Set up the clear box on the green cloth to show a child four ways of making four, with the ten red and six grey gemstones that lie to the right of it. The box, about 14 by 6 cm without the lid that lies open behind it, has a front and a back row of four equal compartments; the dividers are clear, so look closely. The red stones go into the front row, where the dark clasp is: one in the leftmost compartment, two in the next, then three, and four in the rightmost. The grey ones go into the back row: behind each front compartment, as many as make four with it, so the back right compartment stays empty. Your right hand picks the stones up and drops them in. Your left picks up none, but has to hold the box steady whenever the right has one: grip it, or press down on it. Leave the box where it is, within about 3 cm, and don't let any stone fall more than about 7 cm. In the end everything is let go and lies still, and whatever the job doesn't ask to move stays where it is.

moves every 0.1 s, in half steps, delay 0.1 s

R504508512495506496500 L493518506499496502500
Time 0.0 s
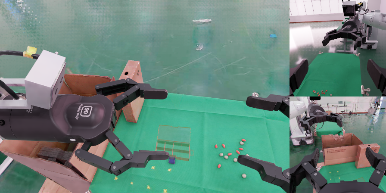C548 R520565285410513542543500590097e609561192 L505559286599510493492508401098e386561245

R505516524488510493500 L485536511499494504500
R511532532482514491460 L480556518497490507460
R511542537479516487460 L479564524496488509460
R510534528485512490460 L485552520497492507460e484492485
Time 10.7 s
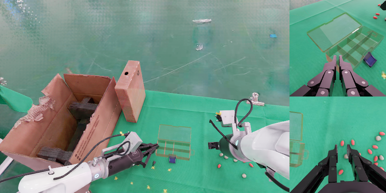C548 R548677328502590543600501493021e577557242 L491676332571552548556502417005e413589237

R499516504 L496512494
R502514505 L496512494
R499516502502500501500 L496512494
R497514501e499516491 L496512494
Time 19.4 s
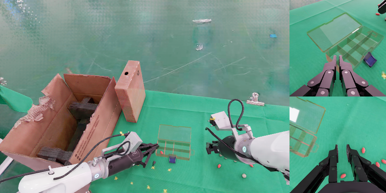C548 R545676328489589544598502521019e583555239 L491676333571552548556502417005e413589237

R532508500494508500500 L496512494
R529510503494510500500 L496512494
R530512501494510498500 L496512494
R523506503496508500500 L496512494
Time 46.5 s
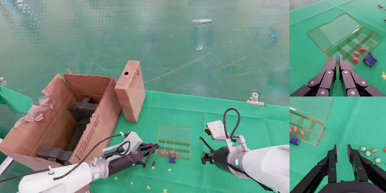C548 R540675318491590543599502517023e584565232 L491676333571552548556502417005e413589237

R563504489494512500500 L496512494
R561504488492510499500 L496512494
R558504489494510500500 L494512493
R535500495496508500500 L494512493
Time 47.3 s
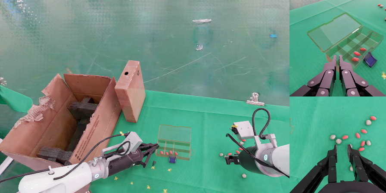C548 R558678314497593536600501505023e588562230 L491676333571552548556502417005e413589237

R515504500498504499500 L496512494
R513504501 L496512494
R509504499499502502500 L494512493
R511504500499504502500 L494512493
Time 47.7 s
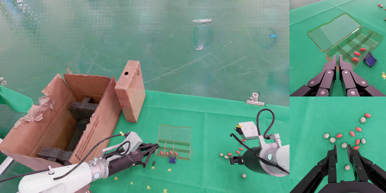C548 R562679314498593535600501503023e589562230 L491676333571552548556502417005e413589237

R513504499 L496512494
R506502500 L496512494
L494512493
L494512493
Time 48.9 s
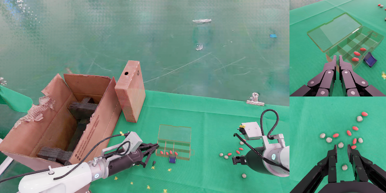C548 R564682315498593536600501502023e588563230 L491676333571552548556502417005e413589237

R494530510 L496512494
R492522510 L496512494
R496514505 L494512493
R497510503 L494512493
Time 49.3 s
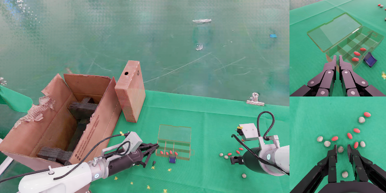C548 R564686316498593536600501502023e585564231 L491676333571552548556502417005e413589237

R497506503498500499477 L496512494
R496502500498500499477 L496512494
R494500498500500500488 L494512493
R499500497500500500489 L494512493
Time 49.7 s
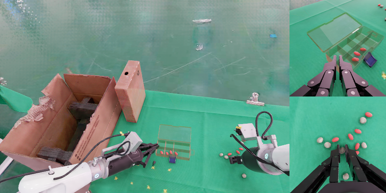C548 R563686317498594535600502501012e584565232 L491676333571552548556502417005e413589237

R501502498498498499489 L496512494
R501500498498498499489 L496512494
R491482496 L494512493
R486464492 L494512493
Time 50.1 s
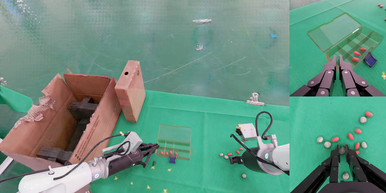C548 R562685316498594534600502501012e585564232 L491676333571552548556502417005e413589237

R486468492 L496512494
R489484489 L496512494
R489492489 L494512493
R490492492 L494512493
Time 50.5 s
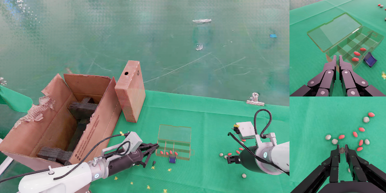C548 R558680314498594535600502502012e586562232 L491676333571552548556502417005e413589237

R492492493 L496512494
R492494493 L496512494
R494494493 L494512493
R496496494 L494512493
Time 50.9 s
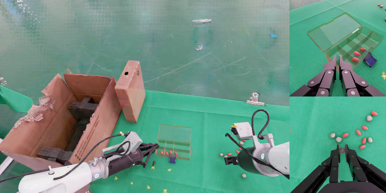C548 R556679313498594535600502502012e586562232 L491676333571552548556502417005e413589237

L496512494
L496512494
L494512493
L494512493
L496512494
L496512494
L494512493
L494512493
R477492508504494501490 L496512494
R455484516508488501490 L496512494
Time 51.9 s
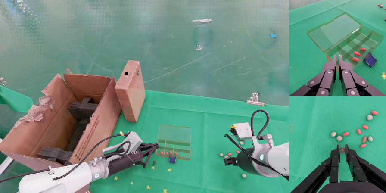C548 R555678313498594535600501504012e586562232 L491676333571552548556502417005e413589237

R437486522511486504490 L494512493
R430494524511484504490 L494512493
R435496521509484504490 L496512494
R432494524511484504490 L496512494
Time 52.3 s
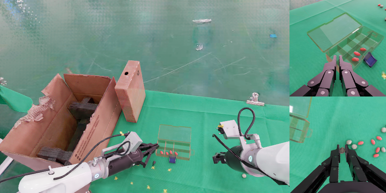C548 R541676319490590542599503516012e584564232 L491676333571552548556502417005e413589237

R429496525511484504490 L494512493
R433498521509484504490 L494512493
R435498523511484504490 L496512494
R435500523511484504490 L496512494
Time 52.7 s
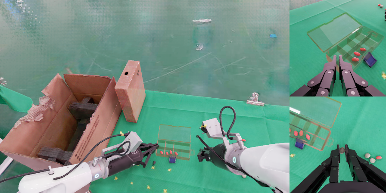C548 R529675323484587547596504526012e581567232 L491676333571552548556502417005e413589237

R433500521509484504490 L494512493
R433498522509484504490 L494512493
R432500524511484504490 L496512494
R435502521509486504490 L496512494
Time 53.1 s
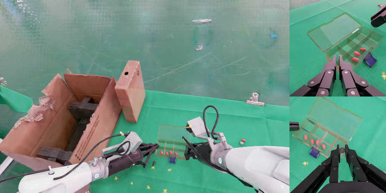C548 R516675328476582551593504538012e577569234 L491676333571552548556502417005e413589237

R435502521509484504490 L494512493
R430502524511484504490 L494512493
R433504521509486506490e468516504 L496512494
R434506519509486506490 L496512494
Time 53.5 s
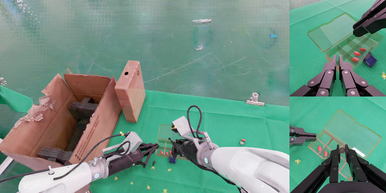C548 R501676333467578554586502550012e570572235 L491676333571552548556502417005e413589237

R437506522510488506490 L494512493
R448510516507490505490 L494512493
R466512510503494503490 L496512494
R482506508 L496512494
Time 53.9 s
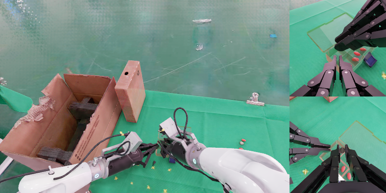C548 R493678336462575555583501556012e565573236 L491676333571552548556502417005e413589237

R492502503501498503490 L494512493
R497500503502498501514 L494512493
R499498504501502503506 L496512494
R497490501 L496512494
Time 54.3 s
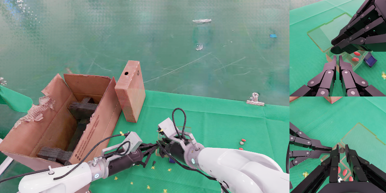C548 R492678337461574555583501556019e564572237 L491676333571552548556502417005e413589237

R498484499 L494512493
R529486488494506498500 L494512493
R557490478491512496500 L496512494
R560494479493510495500 L496512494
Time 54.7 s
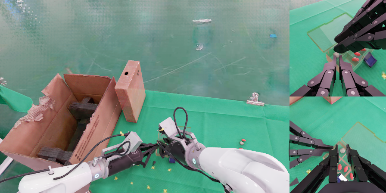C548 R496675333464576554585503553018e568572236 L491676333571552548556502417005e413589237

R559496476493510495508 L494512493
R561496471491514496508 L494512493
R568498469489514496505 L496512494
R547500480493508497500 L496512494
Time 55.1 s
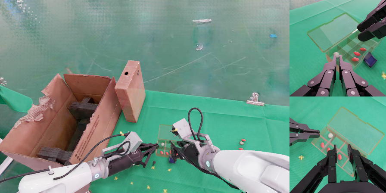C548 R509675327471581551589504545025e576570233 L491676333571552548556502417005e413589237

R547498480493510497500 L494512493
R552498472490514498500 L494512493
R568498471491514496500 L496512494
R549498481494510498500 L496512494
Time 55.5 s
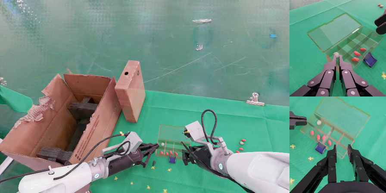C548 R520675321477584548593505537025e581568231 L491676333571552548556502417005e413589237

R547498480493510497500 L494512493
R554498474491512496500 L494512493
R566500471491514496500 L496512494
R545500479493510497500 L496512494
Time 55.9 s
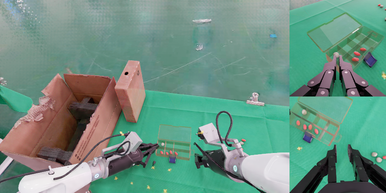C548 R531675316483588545596504529025e585566229 L491676333571552548556502417005e413589237

R545500479492510499500 L494512493
R552500473490512498500e519496486 L494512493
R567502467488514497500e519496484 L496512494
R542502476492510499500 L496512494
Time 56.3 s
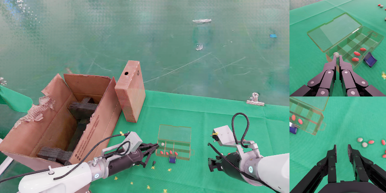C548 R544675310489591539598504520025e590564227 L491676333571552548556502417005e413589237

R544504477492510499500 L494512493
R552502473492512499500 L494512493
R563502472491514496500 L496512494
R543502479493510497500 L496512494
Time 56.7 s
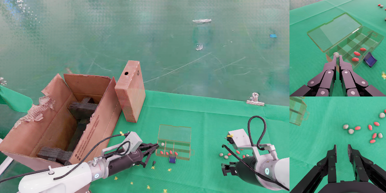C548 R554676304494594534599502512025e592563225 L491676333571552548556502417005e413589237

R532504485494508500500 L494512493
R534508486494510500500 L494512493
R533508487496508499500 L496512494
R522506489496506499500 L496512494
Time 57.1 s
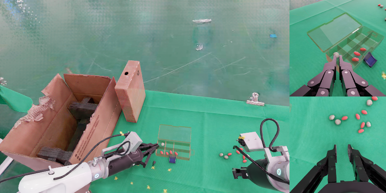C548 R560677302496595531600502507025e594562225 L491676333571552548556502417005e413589237

R519506490496506499500 L494512493
R514506493 L494512493
R511504494497504501500 L496512494
R513504494 L496512494
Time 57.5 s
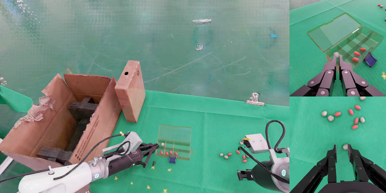C548 R563679300498596529600501504025e594562224 L491676333571552548556502417005e413589237

R512504496498504499500 L494512493
R512504496 L494512493
R507502499 L496512494
L496512494
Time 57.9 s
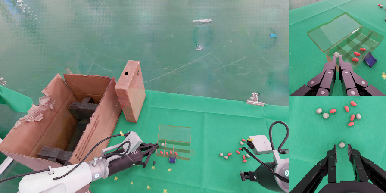C548 R566679299499596529600500502025e594562224 L491676333571552548556502417005e413589237

L494512493
L494512493
L496512494
L496512494
L494512493
L494512493
L496512494
R500516504 L496512494
R501532509 L494512493
R499530508 L494512493
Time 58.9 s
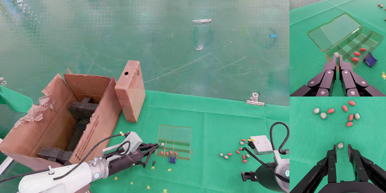C548 R566682300499596529600501502025e594563224 L491676333571552548556502417005e413589237

R497522507 L496512494
R499516504 L496512494
R497512503 L494512493
R499506502498500499476 L494512493
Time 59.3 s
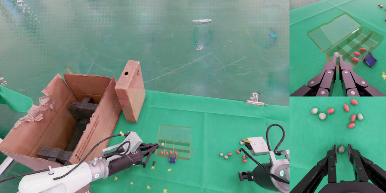C548 R566686301499596529600501502025e592564225 L491676333571552548556502417005e413589237

R498504499498500499476 L496512494
R498500499500500500487 L496512494
R499500497500500500489 L494512493
R501502498500498500489 L494512493
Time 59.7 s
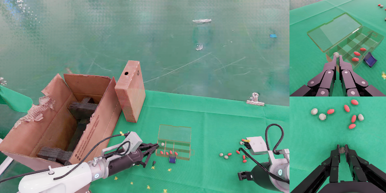C548 R566686301499596528600501501012e591564225 L491676333571552548556502417005e413589237

R501502498500498500489 L496512494
R493482501 L496512494
R485464505 L494512493
R481468510 L494512493
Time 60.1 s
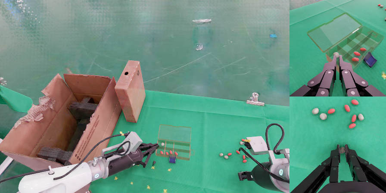C548 R564683302498596528600501502012e591564226 L491676333571552548556502417005e413589237

R482482508 L496512494
R483490506 L496512494
R484490507 L494512493
R489492506 L494512493
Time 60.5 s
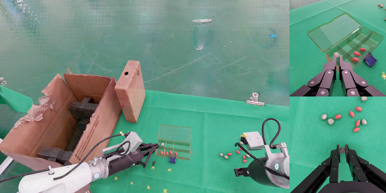C548 R561680303498596528600502502012e590562228 L491676333571552548556502417005e413589237

R487492506 L496512494
R487492506 L496512494
R491494505 L494512493
R497496503 L494512493
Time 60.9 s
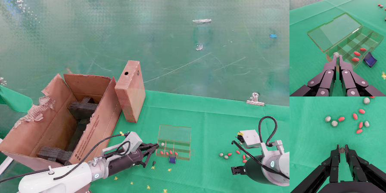C548 R559679304498596528600502502012e589562229 L491676333571552548556502417005e413589237

L496512494
L496512494
L494512493
L494512493
L496512494
L496512494
L494512493
R477494510504496500490 L494512493
R452486522510490502490 L496512494
R433488527513484505490 L496512494
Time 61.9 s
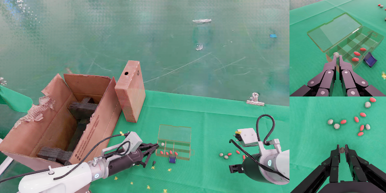C548 R555677306497595532600502505012e589562229 L491676333571552548556501417005e413589237

R435494528513486505490 L494512493
R435496528513486505490 L494512493
R432494531516486504490 L496512494
R432496531516484504490 L496512494
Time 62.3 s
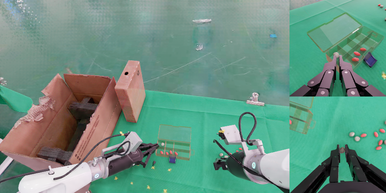C548 R542675313491591541599504515012e586565229 L491676333571552548556501417005e413589237

R430498528513484505490 L494512493
R434498529513486505490 L494512493
R434500529514486503490 L496512494
R433500527514486503490 L496512494
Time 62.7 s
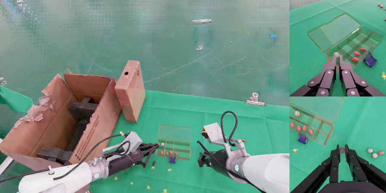C548 R526675320482585549596504528012e582570228 L491676333571552548556501417005e413589237

R432500529515486506490 L494512493
R432500529515486506490 L494512493
R435502528514486503490 L496512494
R432502529514486503490 L496512494
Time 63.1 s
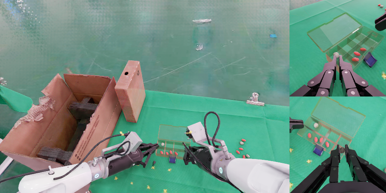C548 R512675327474579555592504538012e577574228 L491676333571552548556501417005e413589237

R432504529513486505490 L494512493
R432504529513486505490 L494512493
R435506528513486505490 L496512494
R433508527513486505490 L496512494
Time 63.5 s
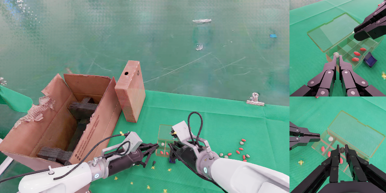C548 R501675332467573559588502547012e572577229 L491676333571552548556501417005e413589237

R451510519511490504490e467514502 L494512493
R464510514507494505490e474512500 L494512493
R483510506 L496512494
R490504504501498503490 L496512494
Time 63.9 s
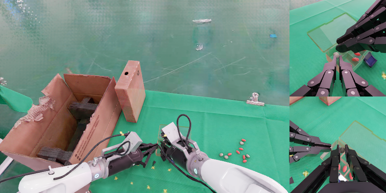C548 R493677335462570561586501552012e567579230 L491676333571552548556501417005e413589237

R496502500502498501514 L494512493
R502500501500500500506 L494512493
R500492500 L496512494
R502486501 L496512494
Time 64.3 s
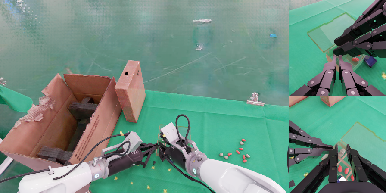C548 R492677335461569561585501553018e568578231 L491676333571552548556501417005e413589237

R532484496496502499500 L494512493
R563488489491502494500 L494512493
R556496490491502494500 L496512494
R551500486491500494508 L496512494
